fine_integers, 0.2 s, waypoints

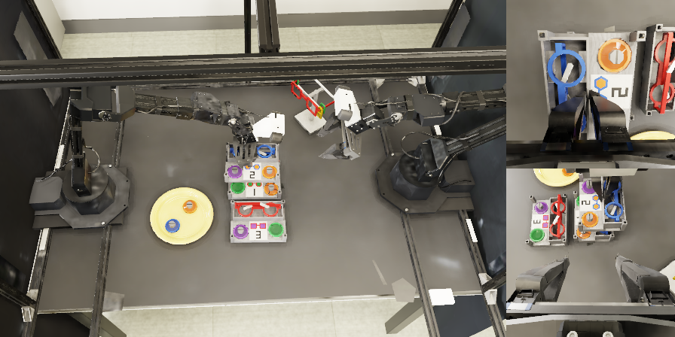R 21 -177 213, 5 71 -70, 100 -8 0, 63. L 60 3 97, -1 -26 -97, -100 6 -1, 3. Camera -628 38 1175, 52 -3 -86, -5 -100 0
2120,-17719,21275,-18308,-16967,-7638,6257,6006,301,9690,20178,-21474,2731,270

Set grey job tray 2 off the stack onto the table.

2119,-17733,21277,-18320,-16967,-7633,6256,10036,1617,11225,20256,-21172,2935,0
